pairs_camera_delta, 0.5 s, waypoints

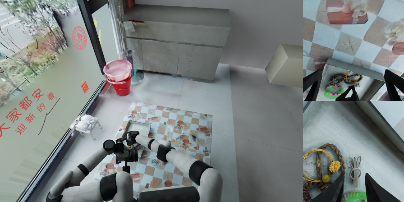R -173 328 1215, -18 58 80, -41 -78 47, 30. L -154 391 1003, 0 66 75, -99 8 -7, 89. Camera 1148, -3 -67 -74

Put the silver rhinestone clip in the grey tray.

R: position x=+2 y=-51 z=-48 rotation rx=+1.1 ry=+0.3 rz=+0.3 grip=+2 | L: grip=-1
